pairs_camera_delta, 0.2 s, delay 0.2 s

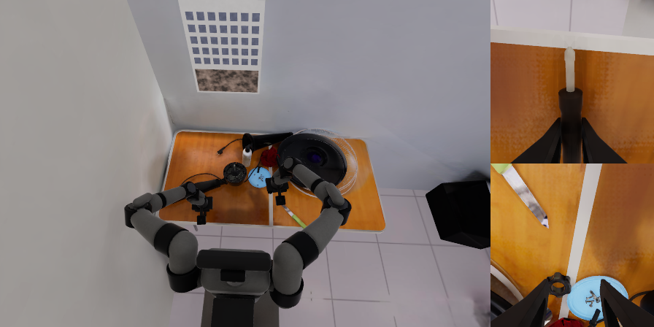R 149 138 1280, 1 52 86, -99 10 -5, 44. L -213 242 1354, 0 52 85, -100 4 -2, 17. Camera 1300, 0 -51 -86

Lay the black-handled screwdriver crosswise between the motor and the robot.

R: position x=+0 y=+0 z=+0 rotation rx=+0.0 ry=+0.0 rz=+0.0 grip=+1 | L: position x=+0 y=-4 z=-5 rotation rx=+0.0 ry=-0.7 rz=-1.2 grip=-6
